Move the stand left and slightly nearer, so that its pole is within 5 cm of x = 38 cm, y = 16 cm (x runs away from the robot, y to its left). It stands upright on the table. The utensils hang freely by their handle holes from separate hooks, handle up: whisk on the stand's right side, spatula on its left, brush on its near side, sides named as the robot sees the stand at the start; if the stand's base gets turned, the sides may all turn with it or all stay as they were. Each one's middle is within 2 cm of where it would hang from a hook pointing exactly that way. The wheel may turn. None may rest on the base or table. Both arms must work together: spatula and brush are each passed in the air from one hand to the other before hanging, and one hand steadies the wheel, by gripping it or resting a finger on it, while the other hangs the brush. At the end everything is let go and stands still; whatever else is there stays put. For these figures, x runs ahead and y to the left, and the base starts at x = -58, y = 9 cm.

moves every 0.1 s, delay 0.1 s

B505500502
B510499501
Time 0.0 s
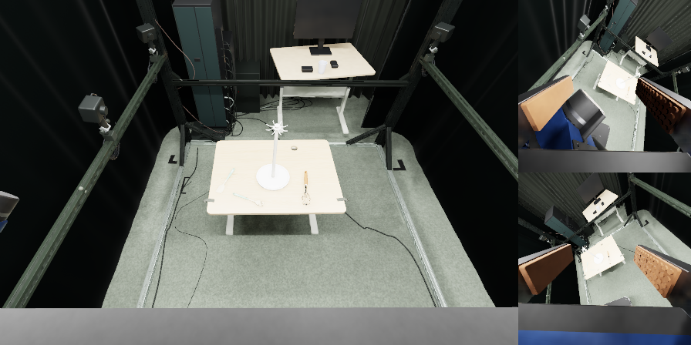C551 R627558327497563577583545467076 L379574317507566575586458529077 E500550

B515499501
B518499501
B519499500
B519498500
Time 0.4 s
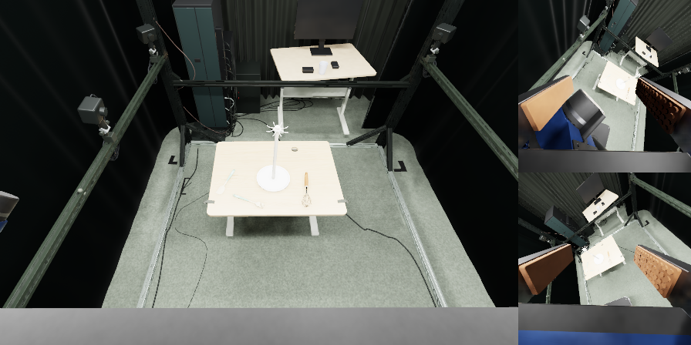C550 R625558332496563577583545467076 L377574319507566575586458529077 E500550

B519498500
B519498500
B519498500
B519498500
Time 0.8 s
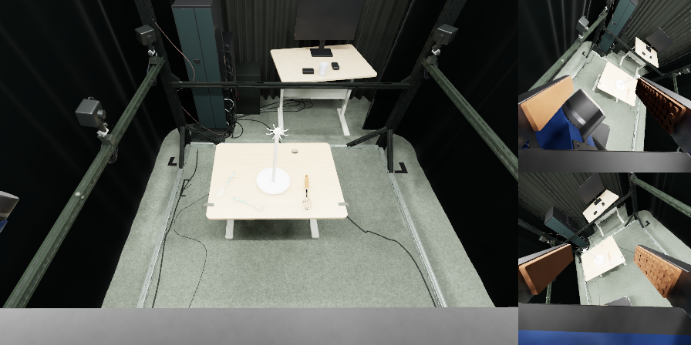C551 R629552334496563577583545468076 L381568320506566575586458530077 E500550

B519498501
B519498500
B519498500
B519498500
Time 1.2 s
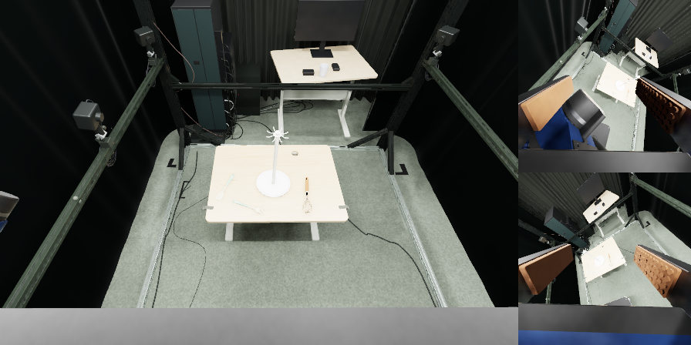C550 R629555333496563577583545468076 L381571320506566575586458529077 E500550

B519498500
B519498501
B519498500
B519498500
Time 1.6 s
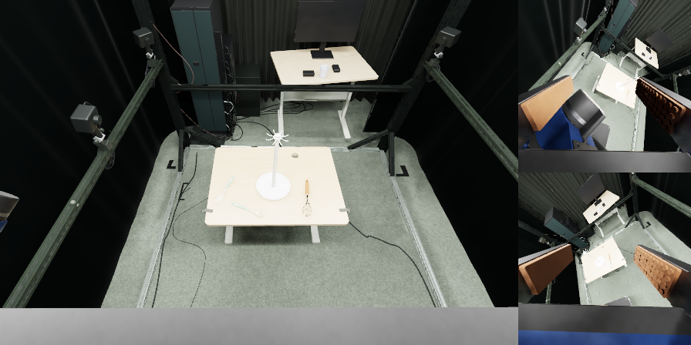C550 R625558329497563577583545466076 L377573320507566575586458528077 E500550

B519498500
B519498501
B518498501
B518498500
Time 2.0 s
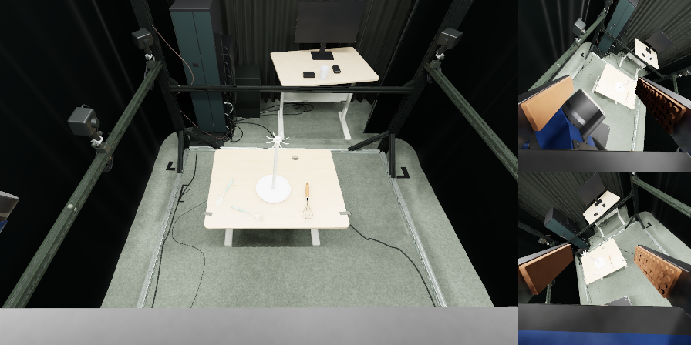C551 R628556329496563577583545467076 L379572317507566575586458529077 E500550

B518498500
B519498500
B519498500
B519498500
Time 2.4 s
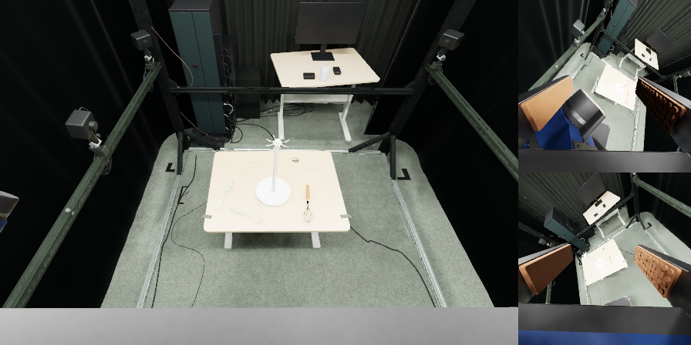C551 R626556332495563577584545468076 L378572318506566575586458530077 E500550

B519498500
B519498501
B519498501
B519498500
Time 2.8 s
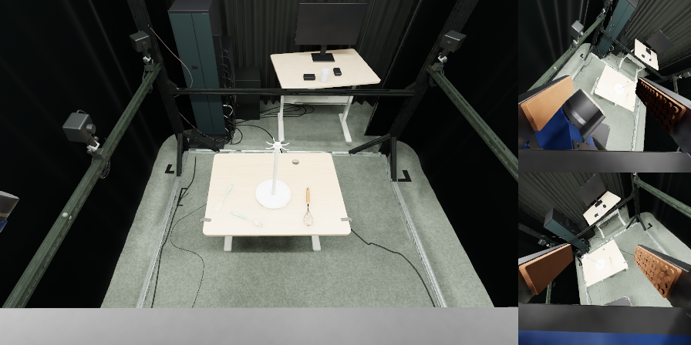C550 R631557328496563577583545467076 L382572317507566575586458529077 E500550

B519498500
B519498500
B519498500
B519498500
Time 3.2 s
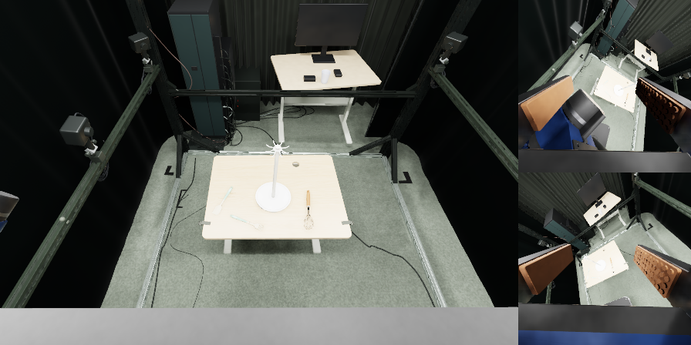C550 R632557327497563577583545467076 L384572316507566575586458529077 E500550

B519498500
B519498501
B519498500
B519498500
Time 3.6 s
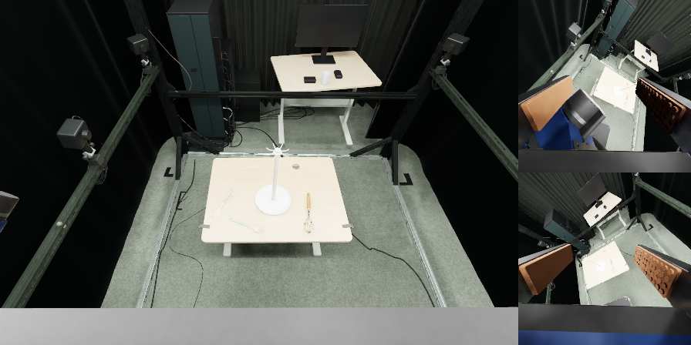C550 R629556332496563577583545468076 L381571319506566575586458529077 E500550

B519498500
B519498500
B519498501
B519498500
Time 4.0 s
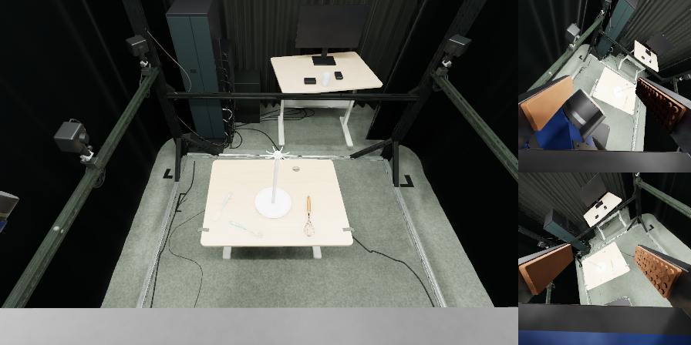C551 R626558329496563577583545467076 L378574317506566575586458529077 E500550

B519498500
B519498500
B519498500
B519498500
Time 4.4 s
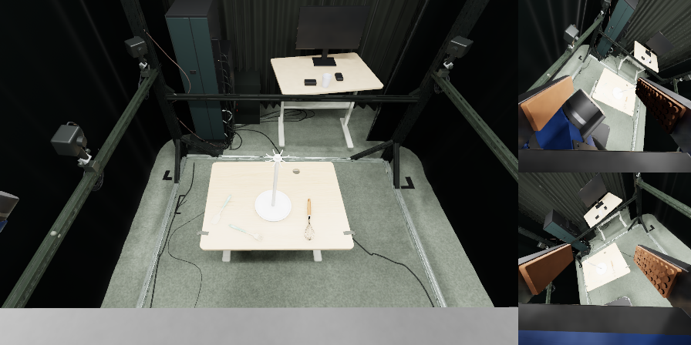C551 R626556330495563577584545468076 L379572315506566575586458530077 E500550

B519498500
B519497501
B519497500
B519498500
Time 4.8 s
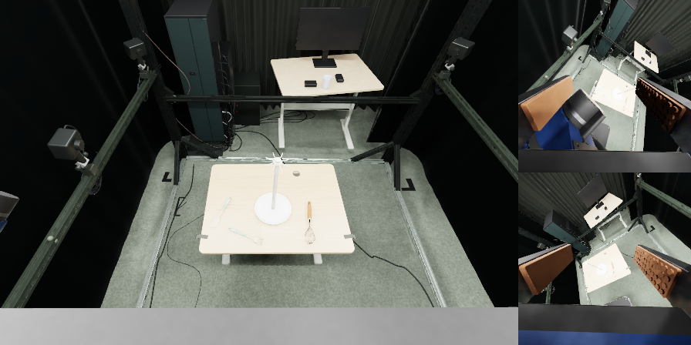C550 R626559331496563577583545468076 L378575317506566575586458530077 E500550

B519498500
B519498500
B519498501
B519498500
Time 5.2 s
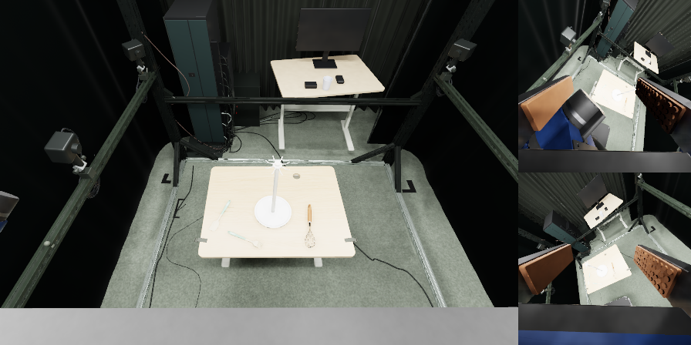C550 R625556331497563577583545467076 L377572320507566575586458529077 E500550

B519498500
B518498500
B518498501
B518498500
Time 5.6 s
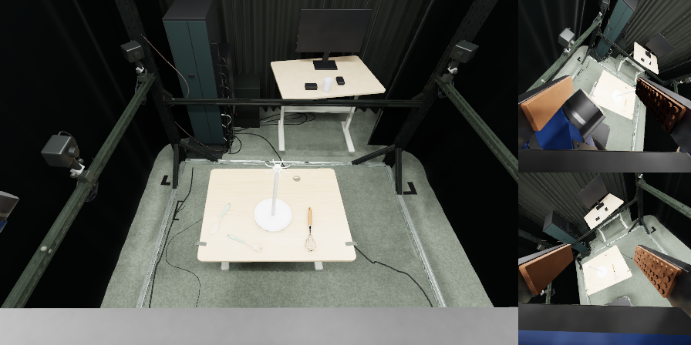C551 R623556331496563577583545467076 L375571319507566575586458529077 E500550

B519498500
B519498500
B519498500
B519498500
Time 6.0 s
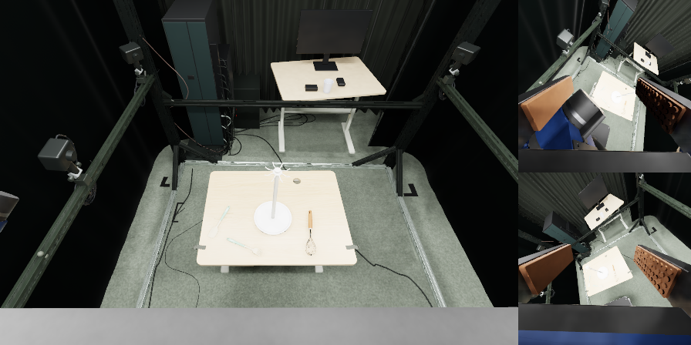C551 R631560332496563577583545467076 L383576319506566575586458529077 E500550

B519498500
B519498501
B519498500
B519498500
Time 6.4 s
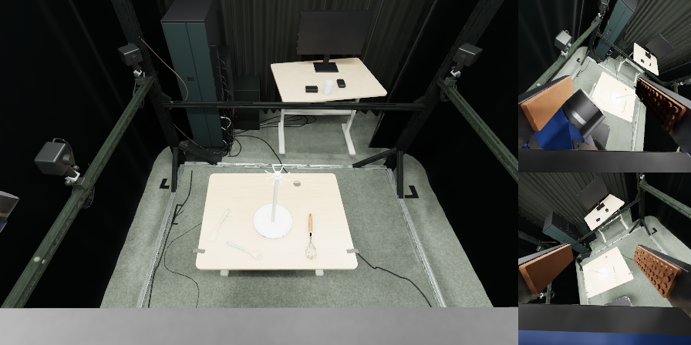C551 R627557330496563577583545468076 L379573318506566575586458529077 E500550

B519498501
B519498500
B519498500
B519498500
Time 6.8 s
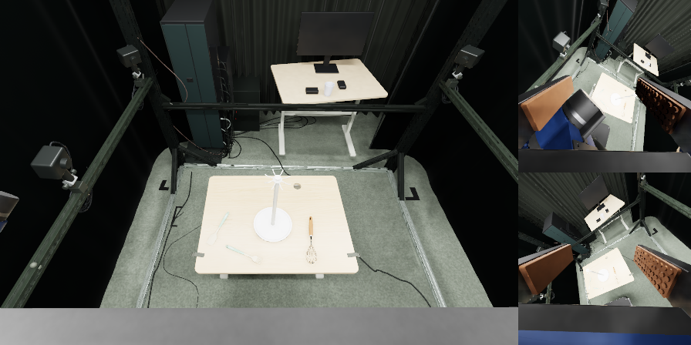C550 R625552333496563577583545468076 L377567319506566575586458530077 E500550

B519498501
B519498501
B519498500
B519498500
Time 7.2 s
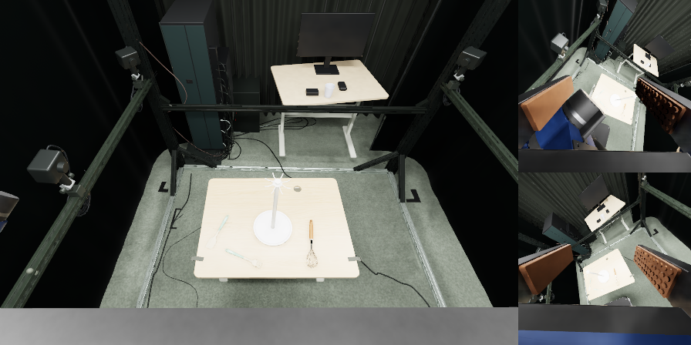C550 R624556334496563577583545467076 L376572322507566575586458529077 E500550

B519498500
B519498500
B519498500
B519498500
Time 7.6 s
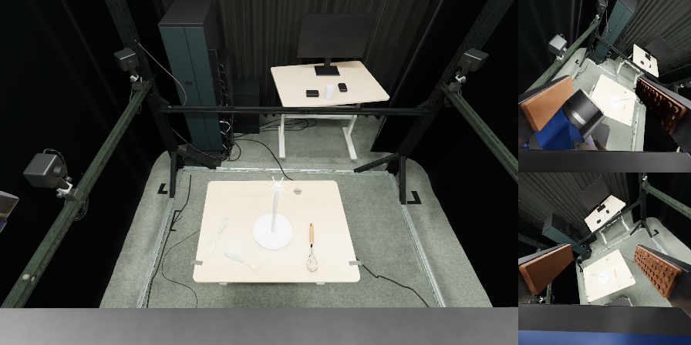C550 R626558330496563577583545468076 L378574316506566575586458530077 E500550

B519498501
B519498501
B519498500
B519498500
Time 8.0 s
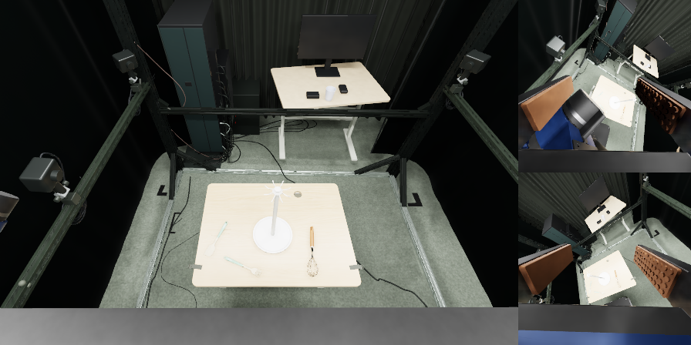C551 R631557333495563577584545469076 L384573317505566575586458531077 E500550

B519498500
B519498500
B519497500
B518497500
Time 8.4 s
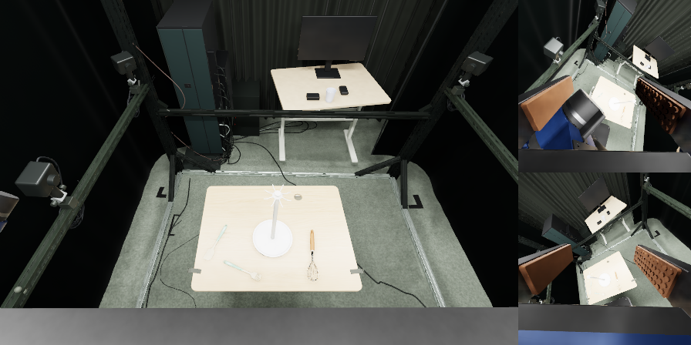C551 R627555331496563577583545467076 L379571319507566575586458529077 E500550

B518498500
B518498501
B519498501
B519498500
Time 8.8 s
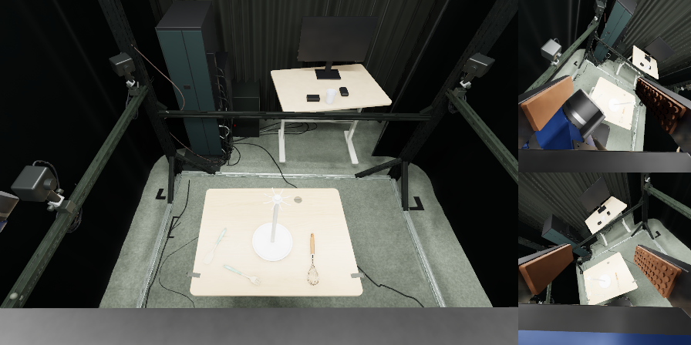C551 R628558330496563577583545468076 L380573317506566575586458529077 E500550

B519498500
B519498500
B519498500
B519498500
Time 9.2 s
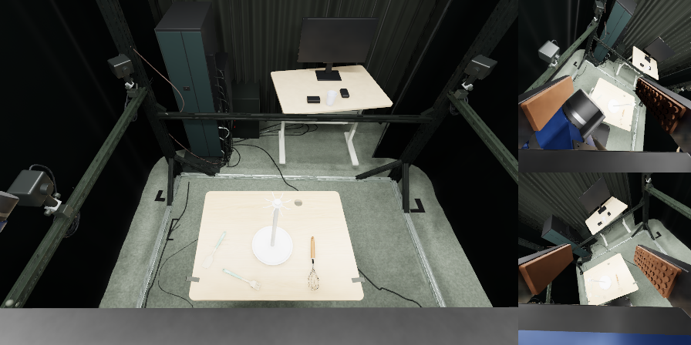C550 R631557334496563577583545468076 L383573320506566575586458530077 E500550

B519498500
B519498500
B519498500
B519498501
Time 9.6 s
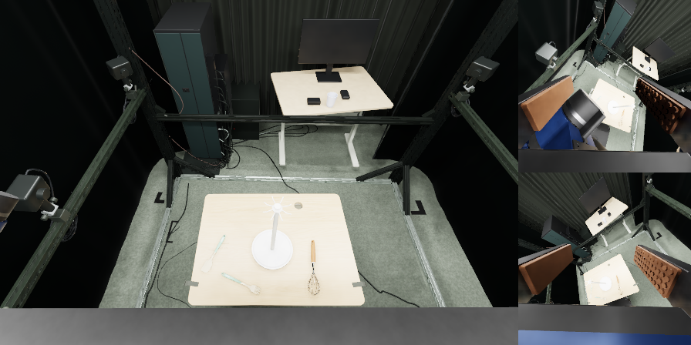C551 R626559331496563577583545467076 L378574319507566575586458529077 E500550

B519498501
B519498500
B519498500
B519498500
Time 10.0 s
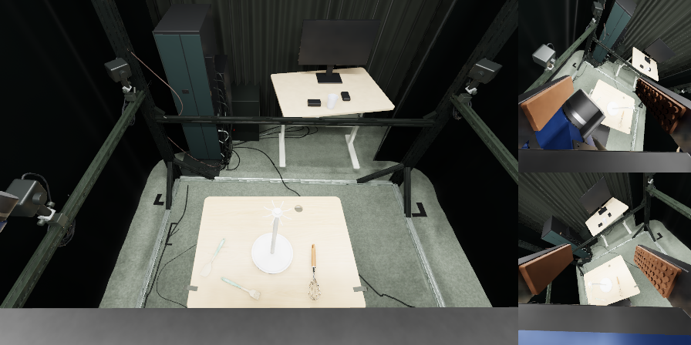C551 R628556330496563577583545468076 L380572316506566575586458530077 E500550

B519498500
B514498500
B509498500
hold
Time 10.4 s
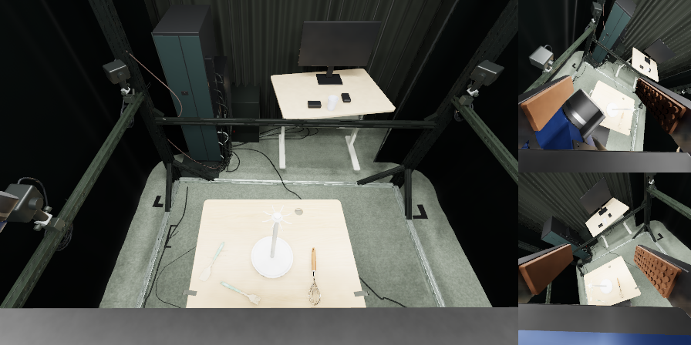C551 R628554332495563577584545468076 L380570317506566575586458530077 E500550

hold
hold
hold
L498499500
L494498501500498500500
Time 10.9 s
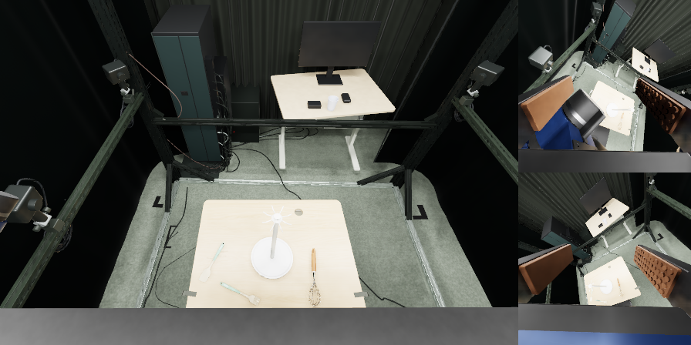C551 R625553330496563577583545467076 L377568318506566575586458529077 E500550

L488496502499495499500
L481494503499493499500
L474493503498491500500
L471489505499489499500
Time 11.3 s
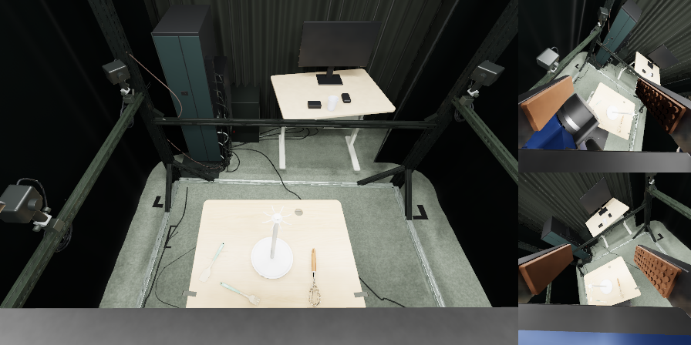C551 R625553330496563577583545467076 L369566320500566575582457538077 E500550

L467487505498488499500
L466482507498487499500
L465479508498486500500
L465476510499486500500
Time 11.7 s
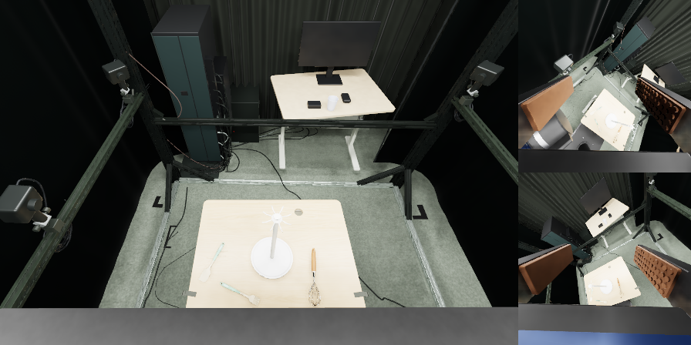C551 R625553331496563577583545467076 L357559322489568573573456552077 E500550

L468473514499486500500
L473471519499486500500
L479470524499487500500
L486471531500488500500
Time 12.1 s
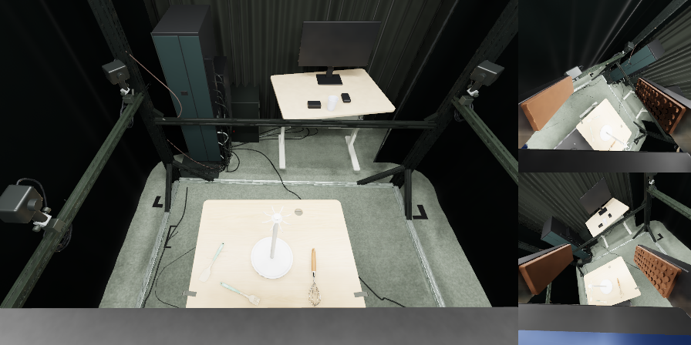C551 R625553331496563577583545467076 L344546331473568568557454568077 E500550

L494475538500488500500
L502481544499489499500
L511489551498491498500
L520501557498491497500
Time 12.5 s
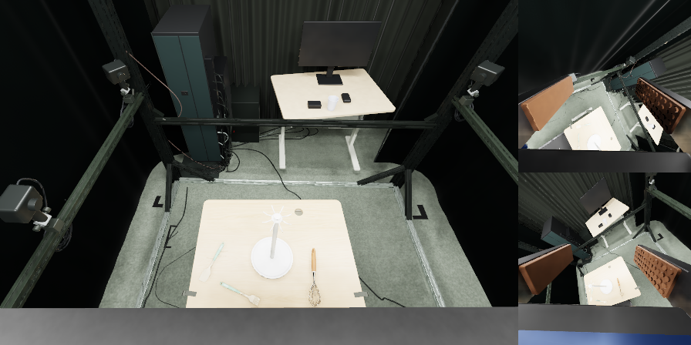C551 R625553331496563577583545468076 L344537350465569563543452576077 E500550

L529515561498492496500
L537530563497493495500
L543547561495493493500
L548563557494493492500
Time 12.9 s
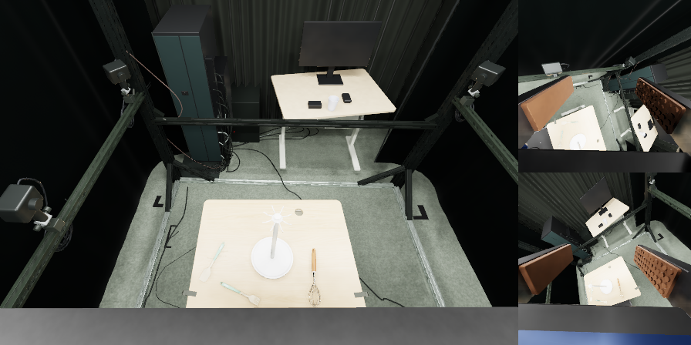C551 R625553331496563577583545467076 L359548378464574557528450582077 E500550

L551579551494492491500
L554594541493492490500
L556605529492492489500
L556614516491491488500
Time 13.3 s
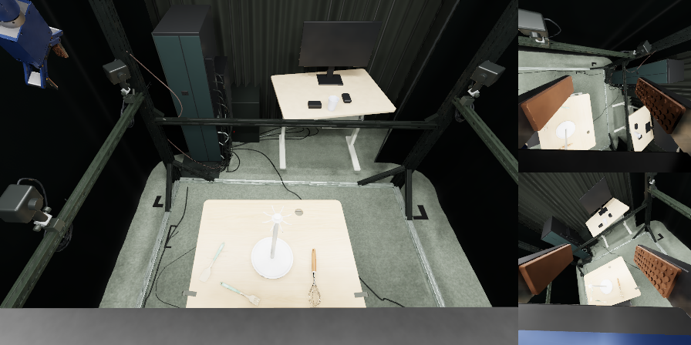C551 R625553330496563577583545467076 L382585397471584546509454588077 E500550

L555619502490489488500
L554620489489488488500
L552619476489488488500
L550614465490488489500
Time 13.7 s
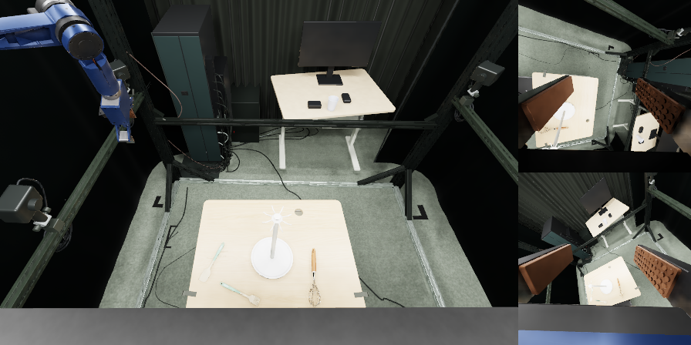C551 R625553330496563577583545467076 L405635394481594530484467593077 E500550

L547607456490488490500
L544597450489488491500
L540586447490488492500
L536575447491488492500
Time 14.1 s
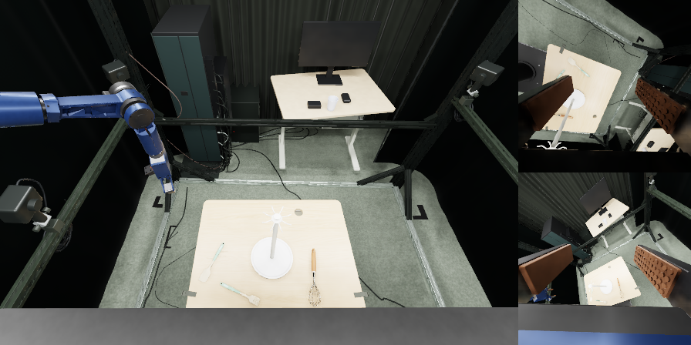C551 R625553330496563577583545467076 L424676375491599514462484591077 E500550

L531562449491489493500
L526550455493491495500
L521538463495493497500
L515526472496495498500
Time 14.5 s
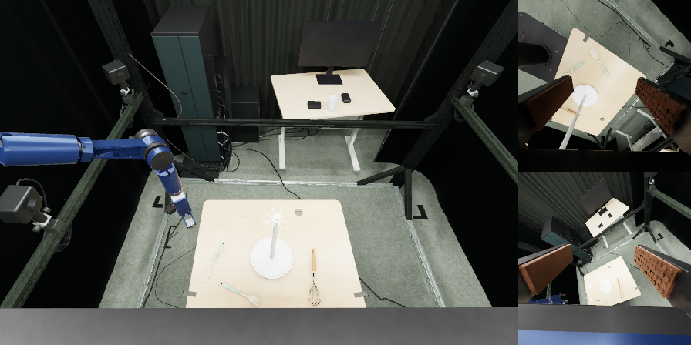C551 R625553331496563577583545468076 L436698356498600502449497586077 E500550

L509515484497497498500
L504506494
L500501499
hold
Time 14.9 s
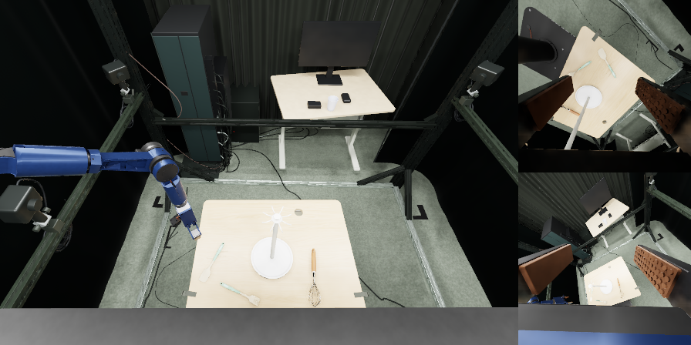C551 R625553330496563577583545467076 L438702353500600500446500584077 E500550

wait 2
R498503499
R496507498
R494509497507504497500
R495507498509505497500
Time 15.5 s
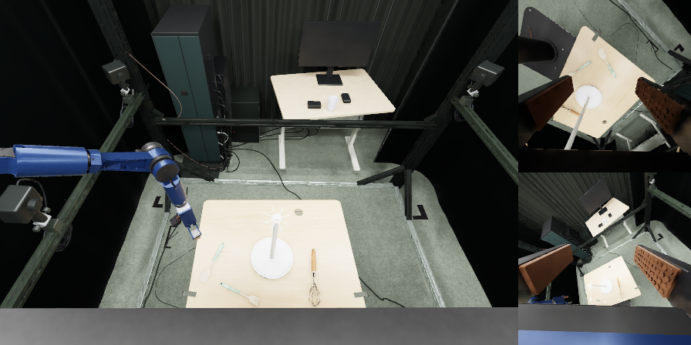C551 R624555330500560580584544467076 L438702353500600500446500584077 E500550

R496504499506503499500
R497504499508504498500
R497504499508504497500
R498509504510506502500 L500501502
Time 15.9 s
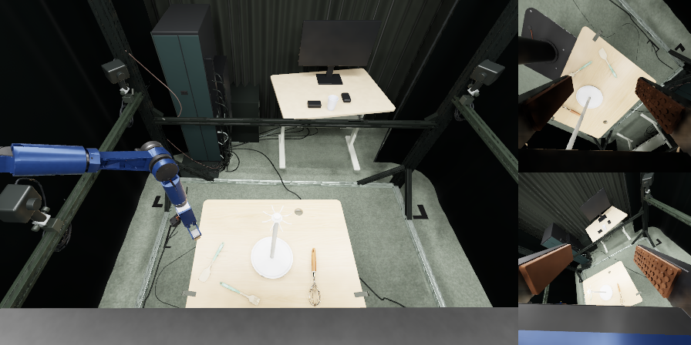C550 R626557327503557582583544467076 L440704351500600500447500585077 E500550

R499512509510508508500
R499513507509507508500 L500497500
R500514506509507508500 L500495499
R500513508510508510500 L500493500
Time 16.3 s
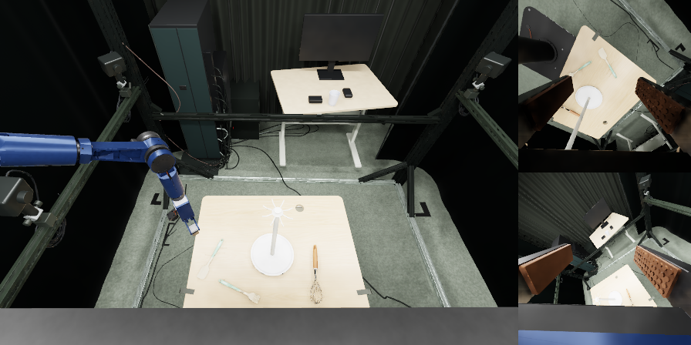C550 R628550331503550586574557464076 L443696353500600500447500585077 E500550

R500512506508507508500 L500492500
R500513505508507508500 L499491499
R499514507510507511500 L499491499
R499511505508505508500 L500491499
